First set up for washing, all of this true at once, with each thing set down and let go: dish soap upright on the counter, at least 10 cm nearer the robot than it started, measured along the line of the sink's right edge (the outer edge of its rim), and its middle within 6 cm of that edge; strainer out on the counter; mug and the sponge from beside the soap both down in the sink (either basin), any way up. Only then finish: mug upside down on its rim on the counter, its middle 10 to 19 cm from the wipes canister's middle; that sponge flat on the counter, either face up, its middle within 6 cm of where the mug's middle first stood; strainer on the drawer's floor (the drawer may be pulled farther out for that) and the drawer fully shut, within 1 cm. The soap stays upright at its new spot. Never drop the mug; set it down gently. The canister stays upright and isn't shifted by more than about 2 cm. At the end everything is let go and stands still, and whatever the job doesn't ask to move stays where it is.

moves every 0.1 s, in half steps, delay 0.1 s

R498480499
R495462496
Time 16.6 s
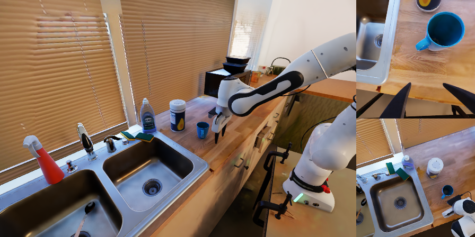C530 R558634423498600499558502581082e650519364

R473440478
R451422459
R411428437500494500500
R378444421500490500500
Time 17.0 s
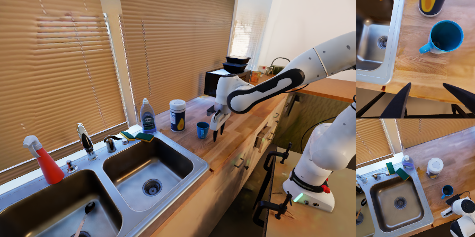C530 R553629421497600500557502582082e650519364

R351480421500484500493
R333516432499478497493
R321548451498476495487
R310564466498474495490
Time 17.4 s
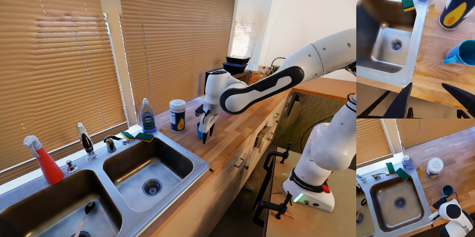C530 R535625408496600501549501587074e643520367

R302572473499474497486
R300572472499474497490
R303570467500476500485
R304566460500476500490
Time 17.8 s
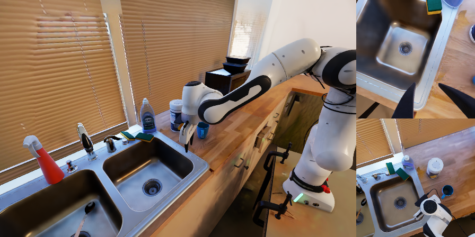C530 R506636402497600501534500594053e618528380

R313578460502480501485
R322590463503486499490
R345614471501494498486
R360634481502498496491
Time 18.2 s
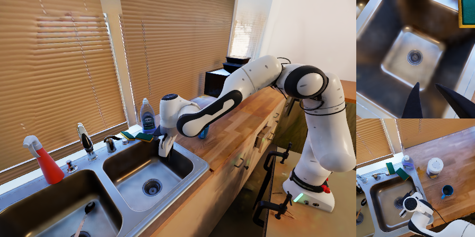C530 R485647395495600500525501597037e600541386

R381652493502502496495
R395662500
R409666505
R419666507
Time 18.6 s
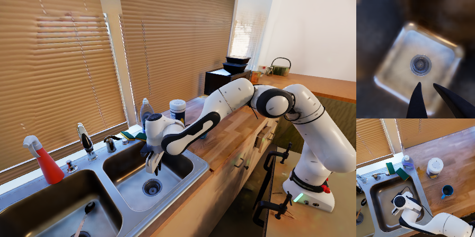C530 R469674392498600499525501597031e582563388

R434648508
R447632508505502504500
R461600508505502504500
R469574509505500504500
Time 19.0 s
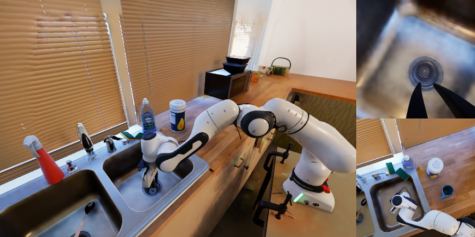C530 R464697392499600498525502597031e575582387

R473536509505500503500
R476510508505500503500
R479494507505500503500
R483488507505500503500
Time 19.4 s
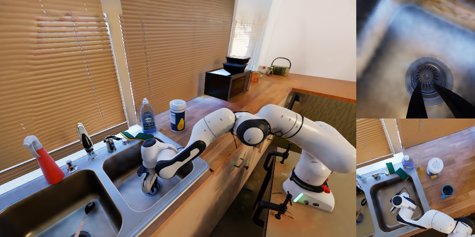C530 R463703392498600498526502597031e573589387

R488490507506498501500
R490492506
R493496505
R496498503
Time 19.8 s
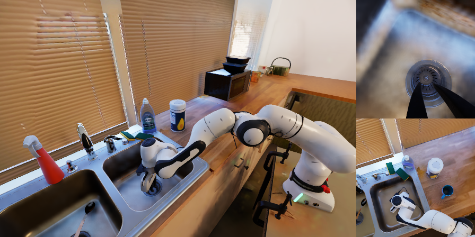C530 R461701393497600500525501597031e573589386

hold
hold
hold
hold
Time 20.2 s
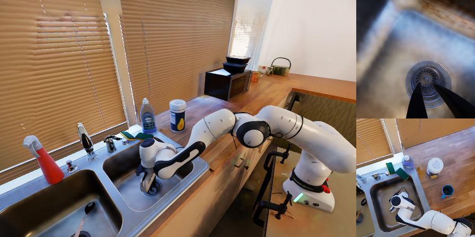C530 R461701393497600501524499597031e573590386

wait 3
R497510501
R493520505
R493528505
R494534504
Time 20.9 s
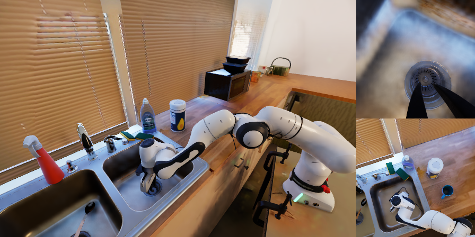C530 R461702393498600501525499597031e573591386

R493532501
R494526499
R494514499
R494506499
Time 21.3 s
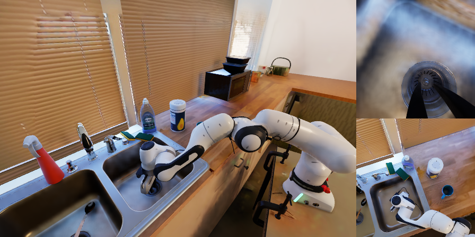C530 R461707394498600501526500597031e572596386

R496500500
R496498500
hold
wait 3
R500502500499498502470
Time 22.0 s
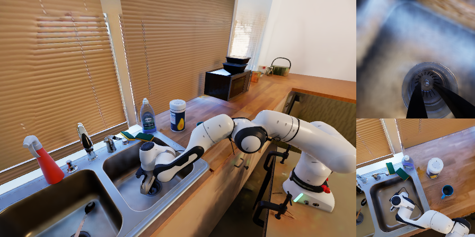C530 R460707394498600501526499597031e572597385

R500502500499498502470
R500502500499500502484
R500502500499500502489
R500502500499500502489
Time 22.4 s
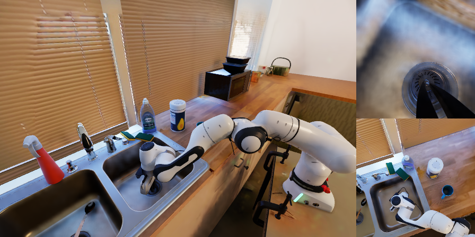C530 R460707394498600501525499597012e572596385

R500502500499500502489
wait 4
R500478500
R500452500
R502416501
R504378502
R522338510
R543316516
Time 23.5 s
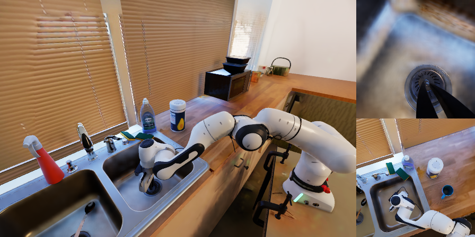C530 R458700394495600502525499597012e573591386

R573306524496502494490
R594306526494502490490
R611308527494502490490
R620312527494504490490
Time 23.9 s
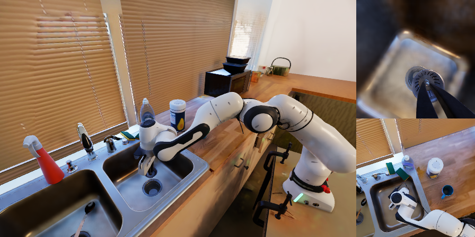C530 R460673400493600504526498597012e579571388

R627322531494510490490
R633328533494516490490
R642340542495520491490
R645348548495524493490
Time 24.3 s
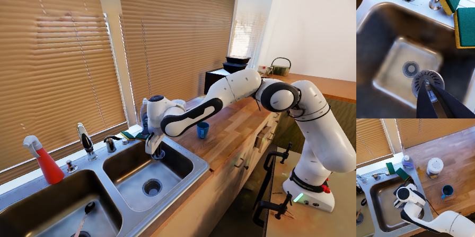C530 R473647408494600503531499595012e591550389

R657366556495526493490
R665378562495528496490
R674398571495528496490
R682414575495528496490
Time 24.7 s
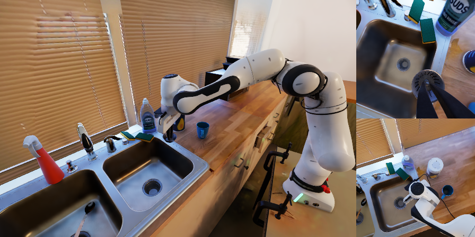C530 R490627420495600503543499590012e606536388

R688432576495526496490
R690444576495526496490
R691458575495526496490
R690468572495528496490
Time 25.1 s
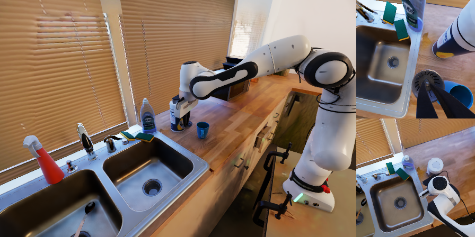C530 R513617436496600504555499584012e622526384

R690480567495528497490
R689486565494526499490
R685496563496526500490
R681504566496526500490
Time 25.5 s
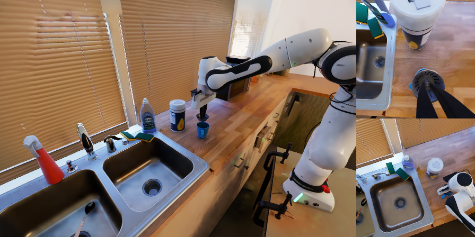C530 R539614452498600504566498575012e634522380

R675514565496522503490
R668524566498518504490
R662538570498512504490
R657548570498508504490
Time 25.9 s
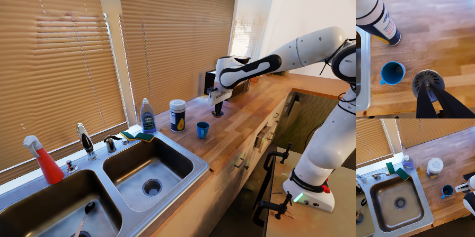C530 R568618468499600503575498566012e643520378

R648560570
R641570571
R619576562
R599582557
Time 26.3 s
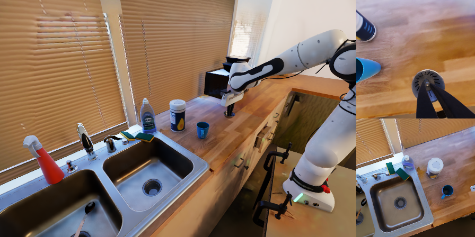C530 R588626479498600503576499565012e645520379

R563580539
R537578525
R514566509
R500556500
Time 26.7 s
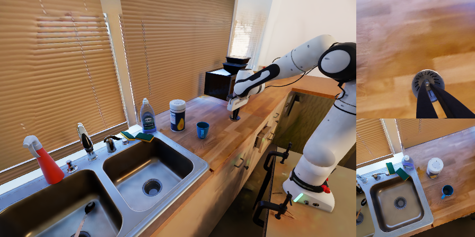C530 R600638486499600504576498565012e644521385

R495540496
R495528493
R495520491
R495518491
